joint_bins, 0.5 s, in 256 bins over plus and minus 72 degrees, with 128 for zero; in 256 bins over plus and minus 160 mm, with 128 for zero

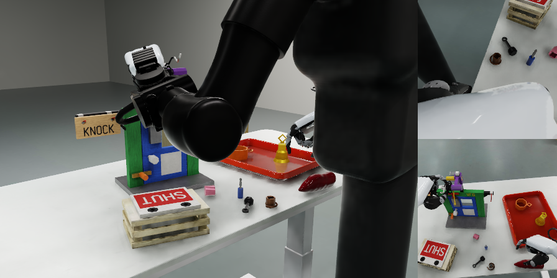R joints 53 -54 -25 114 -84 -31 -10, 236 -125 106, -20 74 -65, 96 27 1, 55, tips -28 97 193, -35 176 214, -42 112 160, -63 117 152, -84 123 145. L joints -9 16 -76 -96 129 7 -11, 455 140 308, 40 -79 -46, 70 -6 72, 20, tips 22 121 188, 24 179 198, 32 129 148, 54 134 141, 75 138 136. Camera -334 658 391, 74 -62 -25, -64 -77 0

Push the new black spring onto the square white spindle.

128 128 128 128 128 128 128 163 128 128 128 128 128 128 128 128 128 128 128 128 128 128 128 127 129 130 127 128 129 130 0 128 128 128 128 128 128 128 128 128 128 128 128 128 128 128
